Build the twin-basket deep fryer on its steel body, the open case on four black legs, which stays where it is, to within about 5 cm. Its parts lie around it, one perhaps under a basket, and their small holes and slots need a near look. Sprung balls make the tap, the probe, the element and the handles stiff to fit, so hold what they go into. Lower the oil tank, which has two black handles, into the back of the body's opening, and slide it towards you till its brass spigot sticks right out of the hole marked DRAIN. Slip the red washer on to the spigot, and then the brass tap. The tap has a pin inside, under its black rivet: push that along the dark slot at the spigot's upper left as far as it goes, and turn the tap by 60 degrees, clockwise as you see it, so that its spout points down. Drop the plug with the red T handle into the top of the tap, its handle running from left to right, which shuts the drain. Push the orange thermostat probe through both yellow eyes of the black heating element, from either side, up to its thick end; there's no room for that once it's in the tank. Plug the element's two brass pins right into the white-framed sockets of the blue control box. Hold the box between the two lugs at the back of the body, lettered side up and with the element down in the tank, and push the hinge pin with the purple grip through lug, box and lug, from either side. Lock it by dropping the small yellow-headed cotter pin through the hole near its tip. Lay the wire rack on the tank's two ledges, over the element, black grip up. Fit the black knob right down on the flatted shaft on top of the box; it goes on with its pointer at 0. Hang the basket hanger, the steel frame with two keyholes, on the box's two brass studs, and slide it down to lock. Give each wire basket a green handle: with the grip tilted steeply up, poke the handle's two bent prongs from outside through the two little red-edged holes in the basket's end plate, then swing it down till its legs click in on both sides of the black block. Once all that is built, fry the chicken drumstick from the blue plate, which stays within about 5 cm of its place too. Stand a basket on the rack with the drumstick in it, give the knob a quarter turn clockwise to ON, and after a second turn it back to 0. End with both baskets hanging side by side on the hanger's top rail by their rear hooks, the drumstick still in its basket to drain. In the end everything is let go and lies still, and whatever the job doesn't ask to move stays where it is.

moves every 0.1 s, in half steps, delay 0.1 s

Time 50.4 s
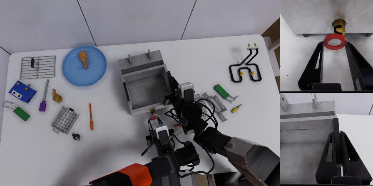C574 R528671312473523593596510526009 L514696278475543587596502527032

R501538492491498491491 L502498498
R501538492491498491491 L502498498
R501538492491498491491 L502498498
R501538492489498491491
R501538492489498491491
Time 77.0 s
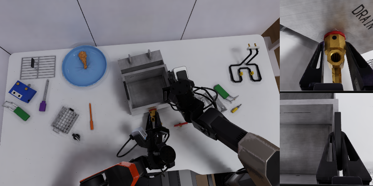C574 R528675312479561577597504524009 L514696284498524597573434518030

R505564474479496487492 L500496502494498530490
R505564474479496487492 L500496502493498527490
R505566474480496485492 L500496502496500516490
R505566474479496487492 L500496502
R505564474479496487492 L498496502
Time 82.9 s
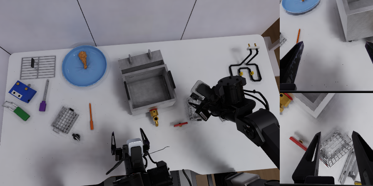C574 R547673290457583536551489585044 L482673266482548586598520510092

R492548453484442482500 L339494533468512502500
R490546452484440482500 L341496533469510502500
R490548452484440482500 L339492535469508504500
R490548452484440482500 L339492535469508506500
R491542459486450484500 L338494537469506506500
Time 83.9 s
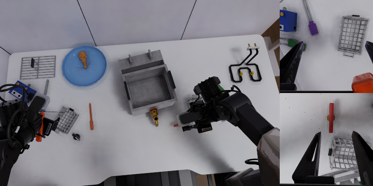C574 R545688274467594493476499597044 L411673281493590543589525461092

R499504494 L351516550469506506500
R500502496 L359532563473506507500
R500502496 L391564581481504504500
R500502496 L416586594490500501500
L448580582
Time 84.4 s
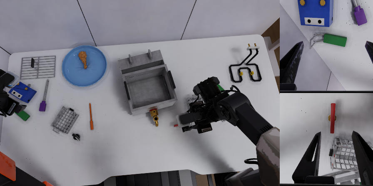C574 R545688274467594492476500597044 L382683298491596526585520451092

L466568566
L481540542
L487522527
L494508513
L499502506
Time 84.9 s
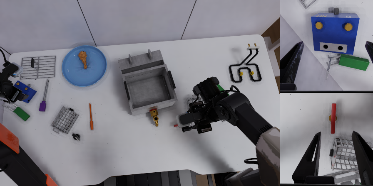C574 R545688274467594492476500597044 L376693307492597524585520451092

hold
hold
R494526497500500500480 L503524506
R489550495500502500480 L504548513502502500500
R487560490498502500488 L507556507
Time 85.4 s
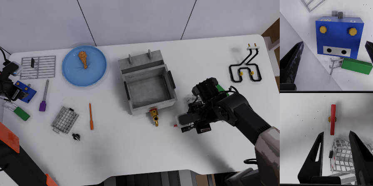C574 R544692273467594493477499597026 L376696310490596527584522451092

R487556488 L506548503
R489544493 L502528502
R491534495 L500516502
R492522497 L500510500
R494516497 L502506500
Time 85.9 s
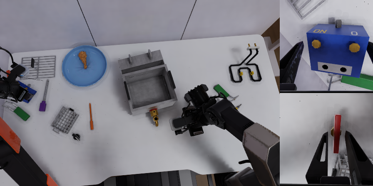C574 R541702272467594492477500597024 L376703311491596526584521451092

R498508500
hold
R500500502502500500476 L500502498498500500460
R500500502502500500476 L500502498498500500460
R500500502500500500485 L500502500498500500460
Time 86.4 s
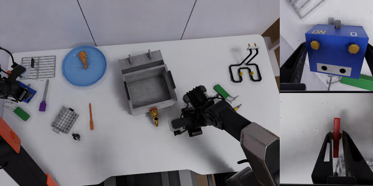C574 R541703272467594492476500597015 L377703310491596526584521450077

R500500502500500500485 L500504498498500500460
R500500502500502500485 L500504498498500500460
L500502500500500500460
hold
hold
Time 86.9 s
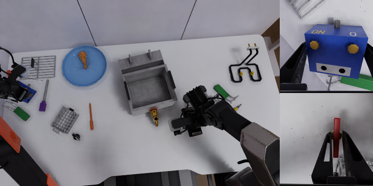C574 R541703272467594492477500597015 L377703310491596525584521450077

R498482502 L500480496
R498462502502500500490 L499458490
R498450502 L502446486
R498448502 L499436494508498503490
R498466500 L496452498508498503490
R498484500 L496468501508500503490
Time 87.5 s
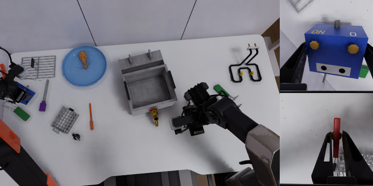C574 R541695272467594492477500597015 L378697307492597523585519450077

R500494498 L496482501
R500496498 L496484501
R500496498 L496484501
R500496498 L496484500
R500496498 L496488500
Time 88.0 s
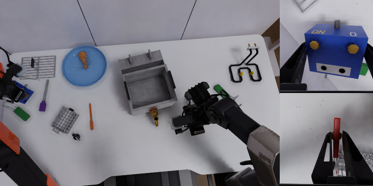C574 R541694272467594492477500597015 L378695308491596525585520451077

L498492502
hold
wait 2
R500514498
R500528498
R500536498
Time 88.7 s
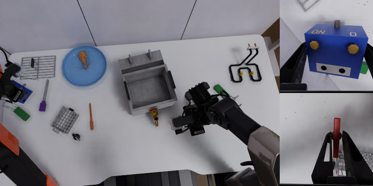C574 R541696272467594493477499597015 L377694308491596526585521451077

R500536498
R502534498
R502536496
R502524498496500500514
R502512498496500500512
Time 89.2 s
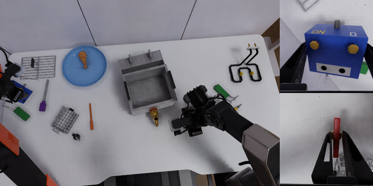C574 R541702272467594492477500597017 L377694308491596526585521451077

R500506500498500500509
hold
hold
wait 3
R508476503502500500519
R513452506502500502519
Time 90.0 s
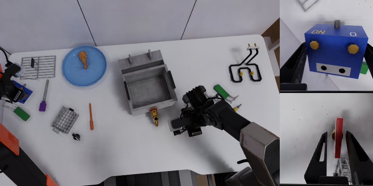C574 R541703271468594491476501597034 L377694308491596526585521451077

R515440508502502502510
R515436510
R511450507
R509464505
R506482501
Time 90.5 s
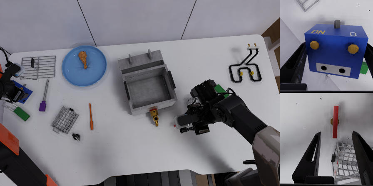C574 R544691273467594492477500597044 L377694308491596526585521451077

R502492500
hold
hold
hold
hold
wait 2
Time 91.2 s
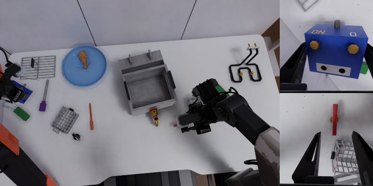C574 R545690273467594492477500597044 L377694308491596526585521451077

R494520497500500498479
R489544495498500498479
R487552492498498498489
R489548493
R491538495
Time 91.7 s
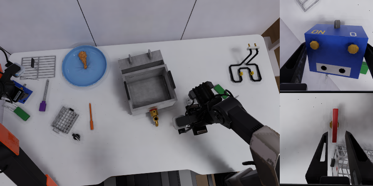C574 R542697273466594493477499597024 L377694308491596526585521451077

R491532495
R495524495
R497518496
R498510498
R498506500
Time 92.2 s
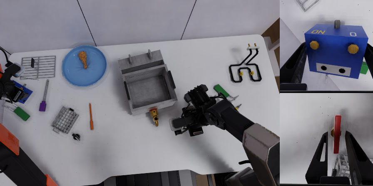C574 R541701272467594492476500597024 L377694308491596526585521451077

R500504500500500498475
R500504500500500498475
R498504500500500500489
R498504500500500500493
R500504500500500500493
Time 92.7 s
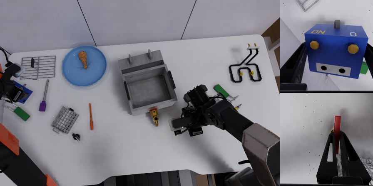C574 R541701272467594492476500597008 L377694308491596526585521451077

R500504500498500500493
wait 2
R500482500
R500464500500500500493
R500450502
R498446504
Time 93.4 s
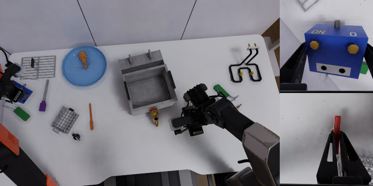C574 R541698272468594490476502597008 L377694308491596526585521451077

R498464504
R498482502
R500492498
R500494498
R500494500
R500494500
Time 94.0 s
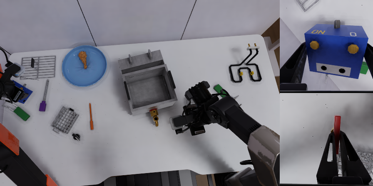C574 R541694272467594491476501597008 L377694308491596526585521451077

R500496500
hold
hold
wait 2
R485448490 L550458488517492496490
R468396478498498500493 L600418476533484492490
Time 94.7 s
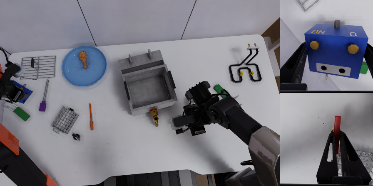C574 R541690271468594490478503597008 L379694308491595528587521455077

R421404504502494502493 L633382466543484491490
R388442529504494502493 L633372468547486494490
R390498541500492498493 L625384463545486493490
R409532537497492496493 L625392463545484493490
R442538527495496495493 L638418460549484492490
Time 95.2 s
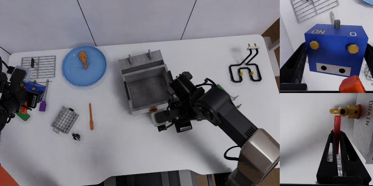C574 R520675275466594491474499597008 L408667300489580559595526482077

R464530518 L652444458553484492490
R483518508 L655508454551486492490
R492508503 L652560456548490490490
R498504502 L643606455539490491490
L637622454535492494490
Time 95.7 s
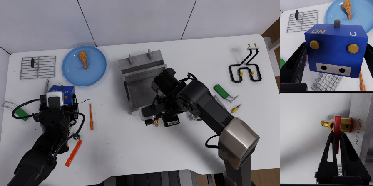C574 R516679278468594489473502596008 L440667292477546586597520515077

L634626458533492496490
L632626458535490494490
L609608463529492497490
L588590469520496500490
L557556481512498499490
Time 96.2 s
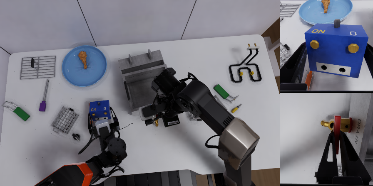C574 R516679278468594490473501596008 L466691284469521593595509530077

L533530490508498499490
L517508496506498499490
L508504497
L504498499
L502498498
